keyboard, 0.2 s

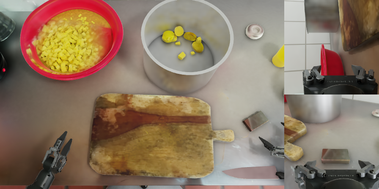R 452 823 165, -41 57 71, 86 0 50, 101. L -253 774 130, 35 17 92, -6 99 -16, 75. Camera 873, -1 94 34, 100 1 0

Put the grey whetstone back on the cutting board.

R> a10 f14 w16
